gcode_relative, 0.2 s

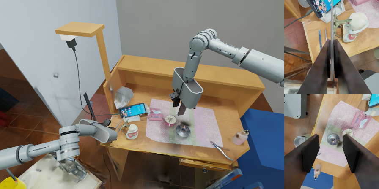R 705 -170 276, 1 1 -100, 96 26 1, 44. L 687 156 117, 50 -27 -83, -47 -88 0, 4. Base. Camera 301 0 757, 72 0 -69, 0 -100 0

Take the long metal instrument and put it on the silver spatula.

T1 G91 G1 X0.0 Y0.0 Z0.0 A0.0 B0.0 C0.0 S44.2
T2 G91 G1 X-4.1 Y28.5 Z-6.4 A-0.3 B-0.9 C5.3 S0.0
